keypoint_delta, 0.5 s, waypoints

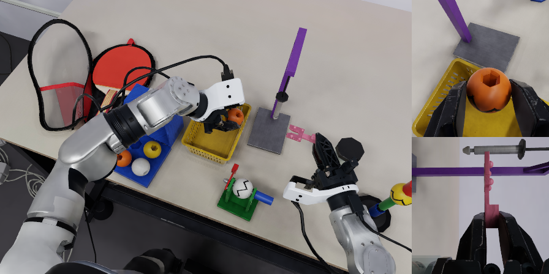R 206 528 279, -20 0 98, 0 -100 1, 12. L 59 581 364, 69 69 21, 13 17 -98, 40. Camera 687, 0 88 48, 100 0 0

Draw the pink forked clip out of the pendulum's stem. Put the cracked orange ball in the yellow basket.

R500500500500488500500511500 L488524504475521505483519495
